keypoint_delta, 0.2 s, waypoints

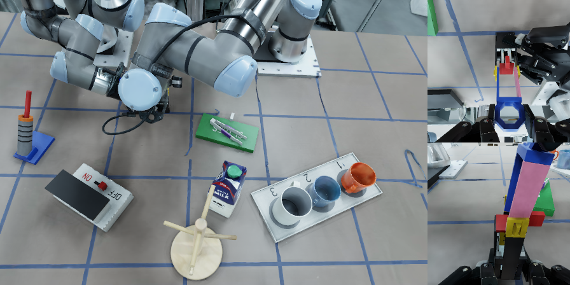R -116 744 579, 87 50 1, 1 0 -100, 35. L -107 607 565, -1 67 74, -100 -1 -1, 39. Camera 772, 7 86 51, 100 -8 0

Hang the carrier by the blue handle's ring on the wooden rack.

R500500500499500519500500479 L500500500538501500461500499
